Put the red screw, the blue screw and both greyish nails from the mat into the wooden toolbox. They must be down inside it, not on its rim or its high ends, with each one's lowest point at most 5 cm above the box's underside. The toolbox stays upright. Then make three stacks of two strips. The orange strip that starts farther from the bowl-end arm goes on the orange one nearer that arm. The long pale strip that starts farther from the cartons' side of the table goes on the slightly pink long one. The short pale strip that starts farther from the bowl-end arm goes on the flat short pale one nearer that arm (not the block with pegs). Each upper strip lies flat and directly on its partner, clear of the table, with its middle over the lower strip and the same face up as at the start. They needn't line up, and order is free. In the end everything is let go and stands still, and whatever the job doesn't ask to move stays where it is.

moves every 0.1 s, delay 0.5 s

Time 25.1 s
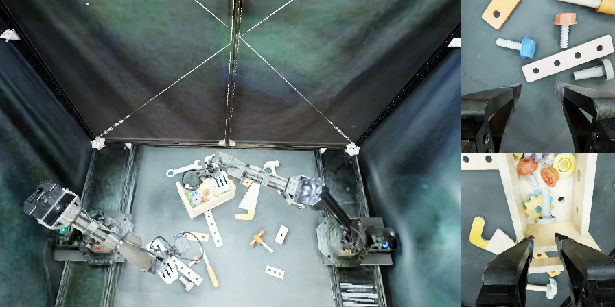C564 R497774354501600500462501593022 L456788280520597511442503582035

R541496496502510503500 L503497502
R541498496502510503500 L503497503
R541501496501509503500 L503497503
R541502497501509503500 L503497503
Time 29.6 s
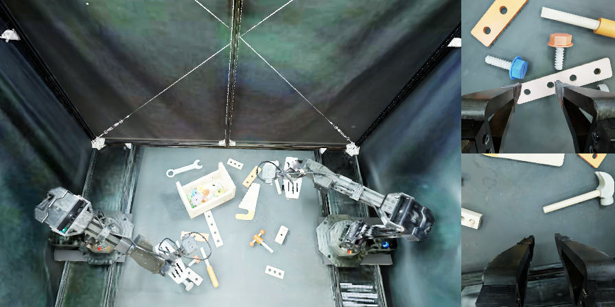C564 R560766349490599506507495600022 L462793281523596515439502579035

L506502499
L507504500
L507505501
L506505500
L507505500
L507505500
L507505500
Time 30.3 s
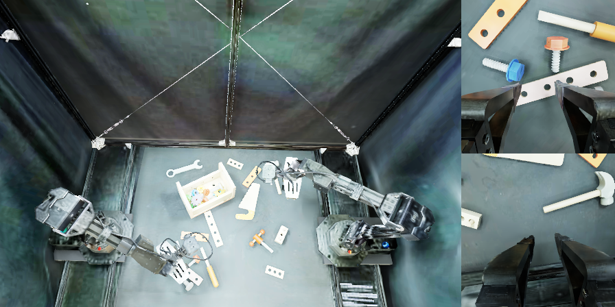C564 R560767349490599506507495600022 L464792281524596514439503579035

L506505500
L507506500
L506506501
L506506501
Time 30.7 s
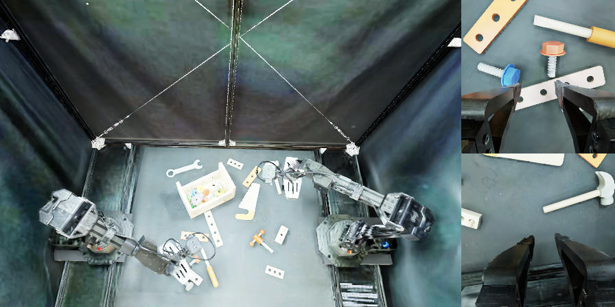C564 R560767349490599506507495600022 L466793281524596514439503579035

L507506500
L506505500
L506506501
L506507500
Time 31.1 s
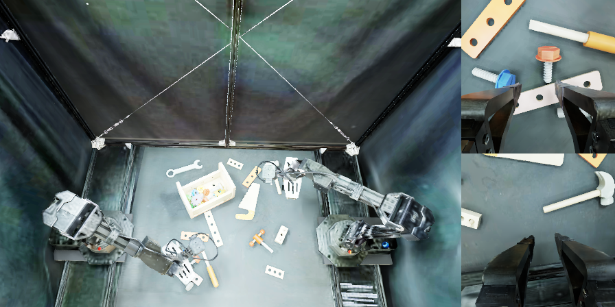C564 R560767349491599506507495600022 L468795280523596514439503579035

L505507501
L505507501
L505508501
L504507501
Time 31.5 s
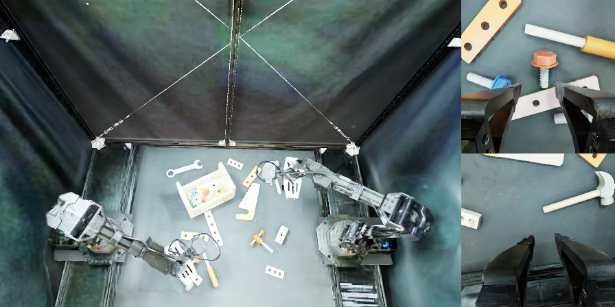C564 R560767349491599506507495600022 L470796280523596514439503579035

L503508500
L503509500
L502509501
L501509501
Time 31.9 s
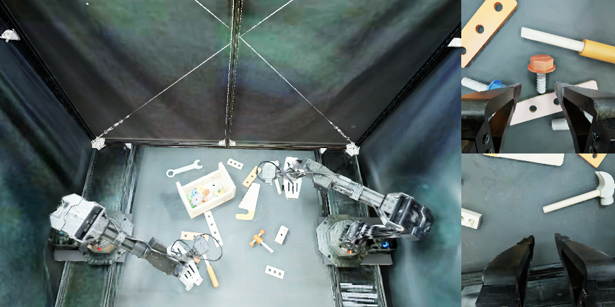C564 R560767349491599506507495600022 L472798281523596514439503579035

L500509501
L499511501
L499511501
L497512502
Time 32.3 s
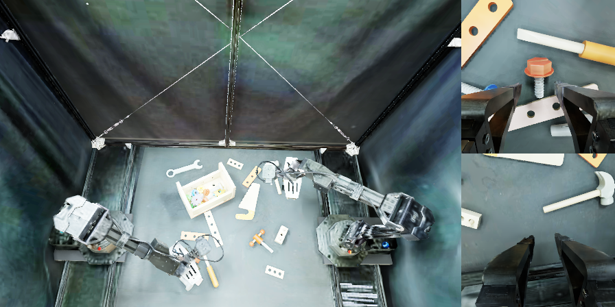C564 R560767349491599506507495600022 L473800280523596514440503580035

L496512502
L496513502
L495513502
L500500500500500500500
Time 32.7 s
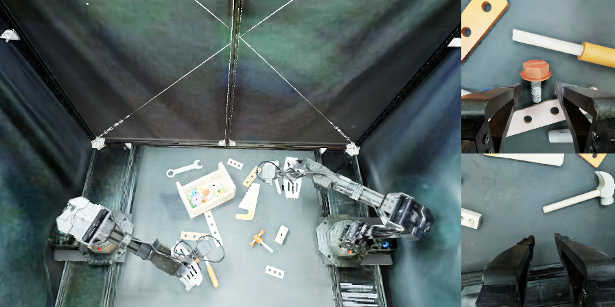C564 R560767349491599506507495600022 L474802280524596514440503580035

L500500500
hold
hold
hold
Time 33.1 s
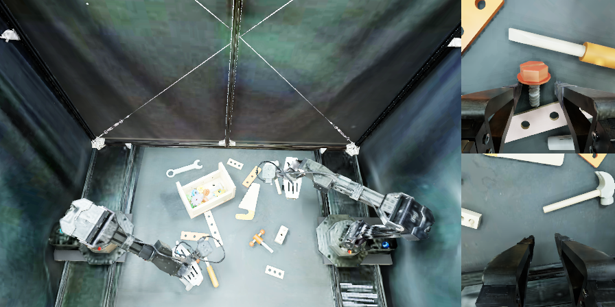C564 R560767349491599506507495600022 L474805280525596514440504580035

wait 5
L500501500500500500466
L500501500500500500466
L500501500500500500479
L499501500500500500491
L499501500500500500491
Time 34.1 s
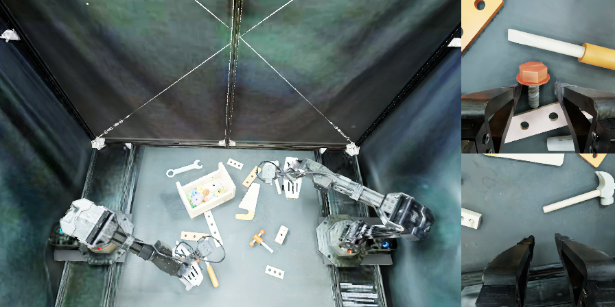C564 R560767349491599506507495600022 L475805280525596514440504580035

L500501499500500500491
hold
hold
hold
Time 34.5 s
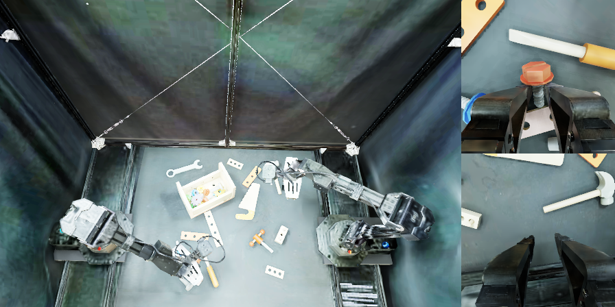C564 R560767349491599506507495600022 L474805280524596514439504579010

hold
L497493500
L496485500501500502491
L495472504
L497462507
L502461515
L507464522499498499491
L511471529497494500491
L514475532496492500491
L516478534496491500491
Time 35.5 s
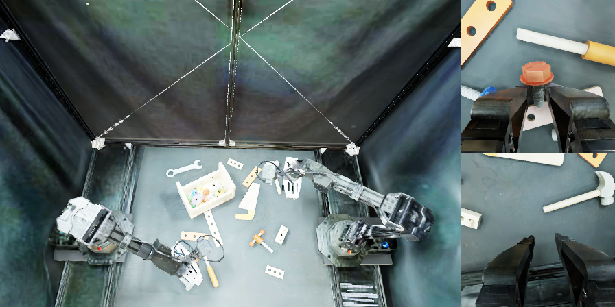C564 R560767349491599506507495600022 L473800281522596515440501580010

L516480534496491500491
L517482534496491500491
L516485535496491500491
L515488536497491501491
